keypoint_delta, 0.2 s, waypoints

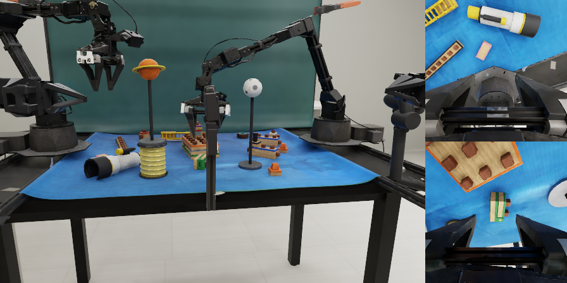R -25 182 902, -5 97 -23, 98 1 -19, 55. L -311 35 859, -1 100 -1, -29 -2 -96, 56. Camera 274, 0 22 98, 100 0 0

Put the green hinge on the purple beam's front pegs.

R504507493495499499503498494 L500500500499500496501500504
